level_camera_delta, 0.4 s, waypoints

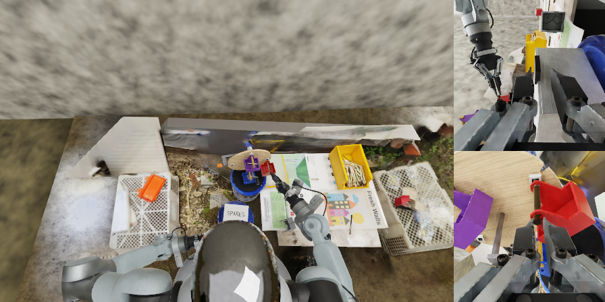R 195 1068 406, -48 26 84, 62 77 11, 9. L -22 1177 158, 97 0 24, 0 100 0, 17. Camera 1267, -1 90 44, 100 2 0

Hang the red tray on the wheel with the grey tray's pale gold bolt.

R498500506500500500491 L499501500499499501501
